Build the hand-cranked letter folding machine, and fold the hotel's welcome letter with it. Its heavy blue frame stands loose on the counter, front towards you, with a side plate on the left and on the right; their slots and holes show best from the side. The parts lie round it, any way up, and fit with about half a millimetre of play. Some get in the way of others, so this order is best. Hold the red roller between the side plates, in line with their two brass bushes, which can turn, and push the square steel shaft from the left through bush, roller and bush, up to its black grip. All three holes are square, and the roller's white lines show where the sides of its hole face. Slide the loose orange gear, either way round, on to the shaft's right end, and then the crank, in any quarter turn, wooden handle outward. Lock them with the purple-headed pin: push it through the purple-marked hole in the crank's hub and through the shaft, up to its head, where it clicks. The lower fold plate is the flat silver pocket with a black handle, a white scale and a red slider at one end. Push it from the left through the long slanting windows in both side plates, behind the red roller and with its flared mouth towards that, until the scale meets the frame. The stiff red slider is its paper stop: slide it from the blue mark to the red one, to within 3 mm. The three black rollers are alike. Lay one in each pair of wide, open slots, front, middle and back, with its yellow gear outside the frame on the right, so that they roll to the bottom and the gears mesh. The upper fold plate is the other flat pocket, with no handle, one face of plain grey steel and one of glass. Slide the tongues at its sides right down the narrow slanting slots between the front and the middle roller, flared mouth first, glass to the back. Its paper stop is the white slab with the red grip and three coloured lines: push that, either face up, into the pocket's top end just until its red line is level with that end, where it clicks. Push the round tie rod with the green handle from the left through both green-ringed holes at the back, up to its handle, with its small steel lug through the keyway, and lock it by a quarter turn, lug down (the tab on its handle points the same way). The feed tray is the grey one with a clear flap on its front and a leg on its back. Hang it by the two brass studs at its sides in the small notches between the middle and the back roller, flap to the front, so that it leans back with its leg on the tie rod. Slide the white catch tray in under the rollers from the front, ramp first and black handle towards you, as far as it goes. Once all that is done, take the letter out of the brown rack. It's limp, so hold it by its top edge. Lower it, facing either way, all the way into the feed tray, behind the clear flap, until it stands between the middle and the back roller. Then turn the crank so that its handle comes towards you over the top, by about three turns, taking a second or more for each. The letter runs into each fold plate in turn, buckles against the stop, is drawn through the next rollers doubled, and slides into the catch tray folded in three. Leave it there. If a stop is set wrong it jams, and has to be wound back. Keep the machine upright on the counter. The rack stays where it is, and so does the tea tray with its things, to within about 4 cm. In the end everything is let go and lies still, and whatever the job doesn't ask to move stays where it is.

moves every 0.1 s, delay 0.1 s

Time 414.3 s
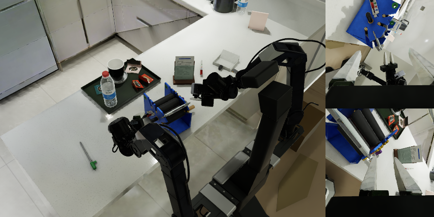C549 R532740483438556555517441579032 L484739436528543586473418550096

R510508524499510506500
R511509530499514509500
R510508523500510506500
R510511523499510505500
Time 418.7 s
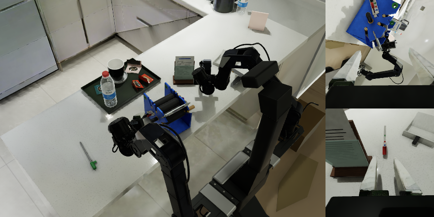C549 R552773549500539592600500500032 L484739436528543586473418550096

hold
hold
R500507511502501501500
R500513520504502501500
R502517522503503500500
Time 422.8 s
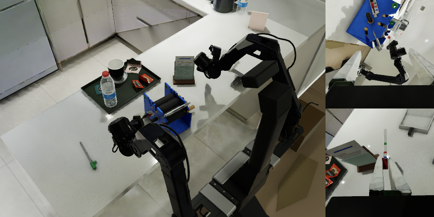C549 R553754540497558582596525486011 L484739436528543586473418550096

R492487472494502508490
R488484465492500509490
R489486478496499506490
R492486479496500506490
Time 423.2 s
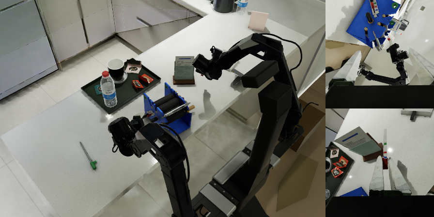C549 R549750528491565576593533482011 L484739436528543586473418550096

R491486472493501508490
R488484465492500509490
R490485478496500507490
R492487478496500506490
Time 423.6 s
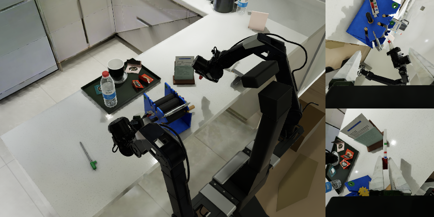C549 R546746518486570570589540477011 L484739436528543586473418550096

R492488472494502508490
R488484464492500509490
R491486477496499506490
R492486478496500506490
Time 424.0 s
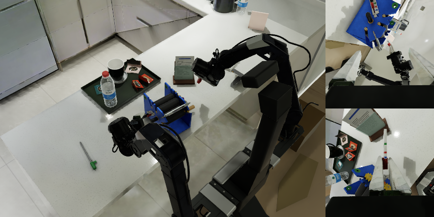C549 R544744508482574564585545472011 L484739436528543586473418550096

R492487472493502508490
R488485464492501510490
R491487477496500507490
R492488478496499506490
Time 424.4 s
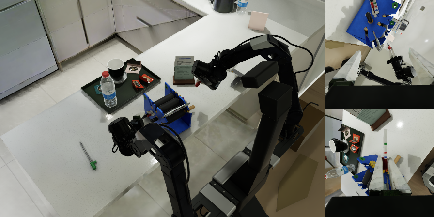C549 R540740497475578558579551466011 L484739436528543586473418550096

R492487472493501508490
R489484464492501510490
R492487477495500507490
R493488477495500506490
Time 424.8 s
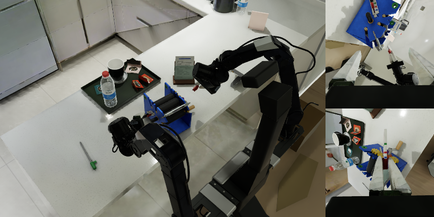C549 R537736486469580551573555459011 L484739436528543586473418550096

R492486472493501508490
R488484463492500510490
R493488477496500506490
R494488478496500506490
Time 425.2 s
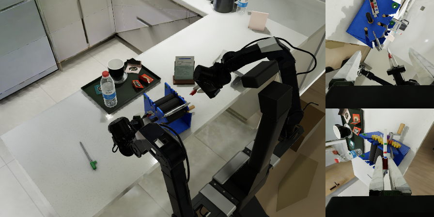C549 R534733476462581545567557453011 L484739436528543586473418550096

R492487471493501508490
R489485463492500510490
R492489476495500506490
R491493477494500507490
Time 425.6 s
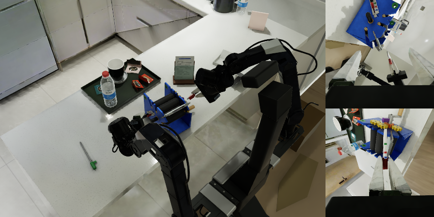C549 R531728465455580539560559447011 L484739436528543586473418550096

R488494475492502509490
R488494472492501509490
R488502483493500508490
R488509493495500507490
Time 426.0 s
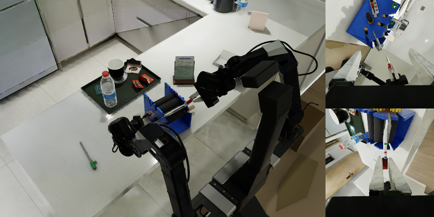C549 R528727458448579533553560440011 L484739436528543586473418550096

R492512499496501505490
R493509500496501503490
R494506501497501503490
R494505501498501503490
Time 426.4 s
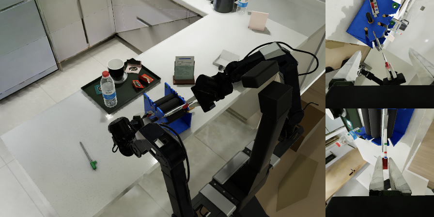C549 R524732456443577528550559437011 L484739436528543586473418550096

R496505500498501503490
R495505500497501503490
R495505500497501503490
R496502501498501502490
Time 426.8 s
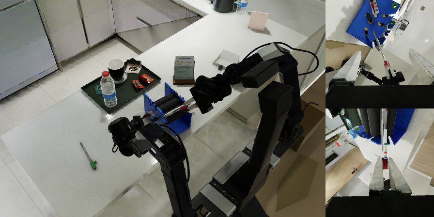C549 R522734456441577526548559435011 L484739436528543586473418550096

R498500501
R499499501
R499499501
hold
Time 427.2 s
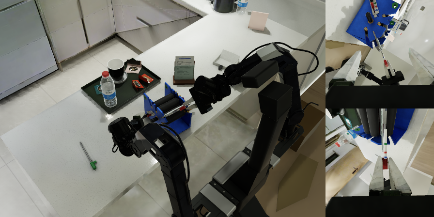C549 R522735456441576526547559434011 L484739436528543586473418550096

hold
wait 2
R498502501500500501490
R497504502500499502490
R498504502
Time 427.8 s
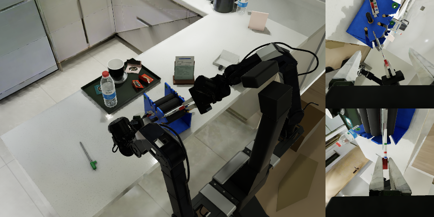C549 R521735456440576525546559434011 L484739436528543586473418550096

R499505503
R497505502500499502490
R498503502
R500502501
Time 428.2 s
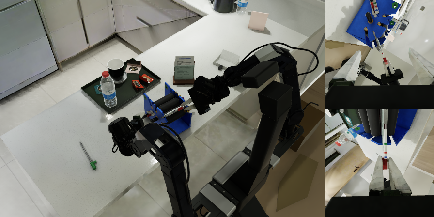C549 R520737457438574525545560434011 L484739436528543586473418550096

hold
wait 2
R499500501
R498501502
R498503503
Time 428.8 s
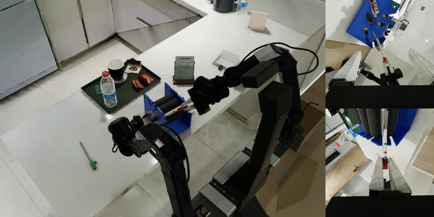C549 R520737457438574524546560434011 L484739436528543586473418550096

R498503504
R498504504
R497505505
R497506506
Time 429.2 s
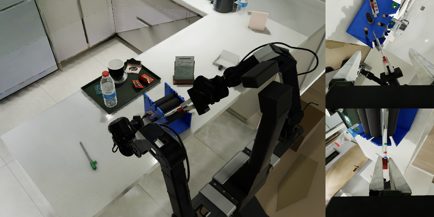C549 R519738458437574524546560434011 L484739436528543586473418550096

R497506506
R497505505
R498503504
R499501503
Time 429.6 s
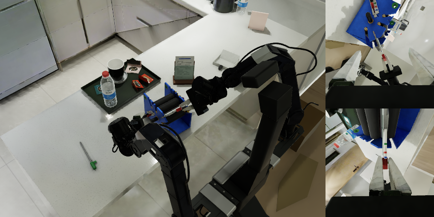C549 R518740459438574524546559434011 L484739436528543586473418550096

R499500502
R499500502
R499500502
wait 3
R499502503
R498505505
R497508506
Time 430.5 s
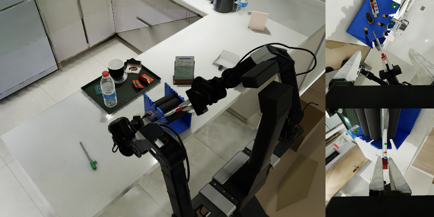C549 R518741459437574524546560434011 L484739436528543586473418550096

R497508507
R498508508
R499509509
R498511511
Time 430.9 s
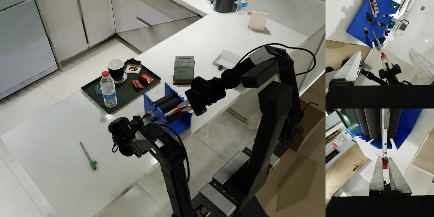C549 R517742459436574522546560434011 L484739436528543586473418550096

R498511511
R498512511501502498490
R497514512501503498490
R497514512501503498490
